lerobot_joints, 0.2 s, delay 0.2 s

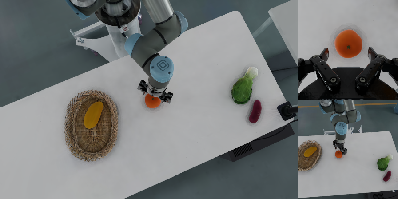R joints 134 -102 -122 -42 81 65, 474 214 67, 16 -6 -98, -37 -93 0, 88. Camera 633 205 1073, -15 -1 -99, -6 100 0
{"j1.pos": 133.9, "j2.pos": -101.8, "j3.pos": -122.0, "j4.pos": -41.6, "j5.pos": 81.1, "j6.pos": 65.3, "grip.pos": 100}

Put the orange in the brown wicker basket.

{"j1.pos": 133.5, "j2.pos": -104.8, "j3.pos": -122.9, "j4.pos": -37.7, "j5.pos": 81.0, "j6.pos": 64.9, "grip.pos": 100}
